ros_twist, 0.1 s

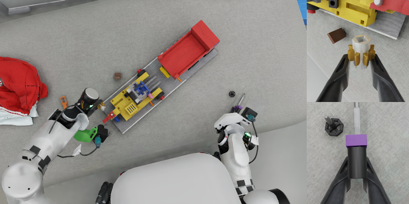R 208 -262 12, 60 -42 -68, -69 -71 -16, 11. L 307 138 98, 25 -49 -84, -50 67 -54, 21. Camera 204 9 1023, 9 -3 -100, -22 -97 1

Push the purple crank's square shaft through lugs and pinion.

right_twist: {linear: {x: 0.000, y: 0.000, z: 0.000}, angular: {x: 0.00, y: 0.00, z: 0.00}}
right_gripper: {position: 0.000}
left_twist: {linear: {x: 0.001, y: -0.026, z: -0.012}, angular: {x: -0.13, y: -0.15, z: -0.08}}
left_gripper: {position: 0.000}
